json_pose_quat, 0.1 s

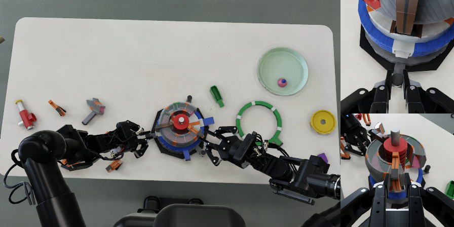R 329 -72 170, 43 75 -50, 87 -50 0, 28. L 338 119 45, 29 -60 -75, -89 -45 0, 19. Camera 140 29 1358, 21 1 -98, 5 -100 0
{"right": {"position": [0.329, -0.072, 0.170], "rotation": [0.250, -0.751, -0.432, -0.433], "gripper": 0.028}, "left": {"position": [0.338, 0.119, 0.045], "rotation": [0.189, 0.796, -0.490, 0.301], "gripper": 0.019}}

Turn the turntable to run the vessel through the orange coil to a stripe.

{"right": {"position": [0.331, -0.066, 0.166], "rotation": [0.251, -0.751, -0.433, -0.431], "gripper": 0.029}, "left": {"rotation": [0.189, 0.796, -0.490, 0.302], "gripper": 0.017}}
